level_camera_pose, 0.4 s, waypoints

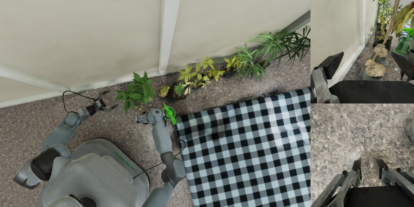R -117 1418 6, -36 93 -4, -10 1 100, 27. L -276 1195 147, 82 23 53, 54 0 -84, 101. Camera 1441, -1 100 9, 100 1 0
R471854252464593496490501600027 L431799287582523553554500416101

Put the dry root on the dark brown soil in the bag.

R469857252465594496488500599026
